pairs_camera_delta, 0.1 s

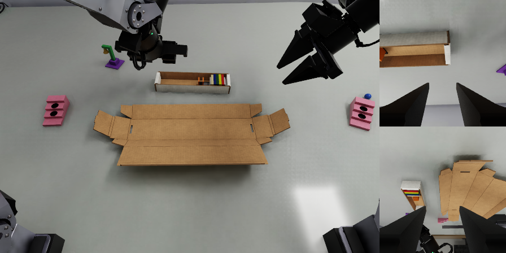R 208 -119 533, -62 49 62, 0 78 -62, 50. L -81 -174 641, 8 5 100, -99 -9 9, 40. Camera 471, 0 -62 -78

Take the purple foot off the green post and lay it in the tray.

R: position x=+0 y=+0 z=+0 grip=-1 | L: position x=-23 y=-4 z=+6 rotation rx=+2.0 ry=+2.3 rz=+1.7 grip=+1
